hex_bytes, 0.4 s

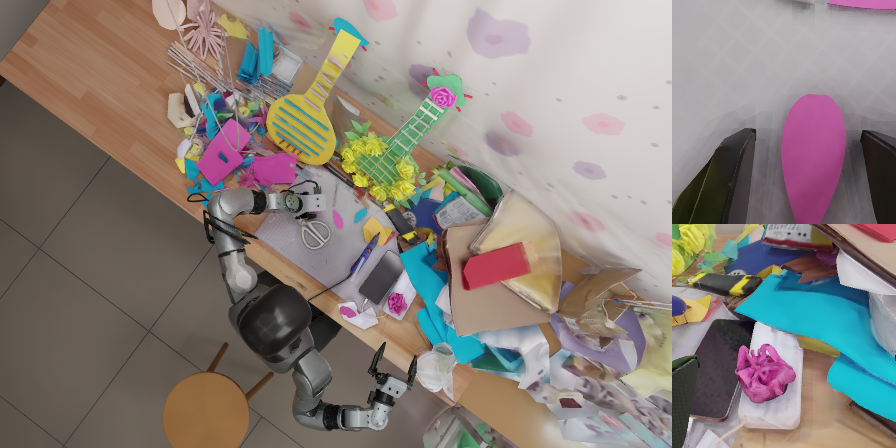R 165 1189 -248, 38 26 89, 91 6 -41, 82. L -70 1362 156, 47 88 1, 4 -1 -100, 43. Camera 1373, 0 100 8, 100 0 0

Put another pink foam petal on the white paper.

80080080080080080000080E7F77E5808802808FFF
